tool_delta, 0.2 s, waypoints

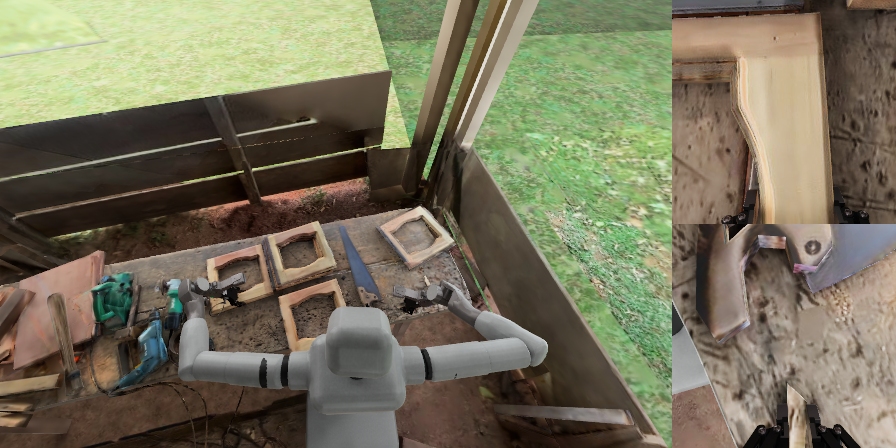R 287 1323 430, -40 91 11, 24 -1 97, 14. L -477 1318 476, 44 89 13, 32 -2 -95, 56. Camera 1337, -2 83 56, 100 2 0

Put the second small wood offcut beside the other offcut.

R499500501501500500486 L507484502502501500459
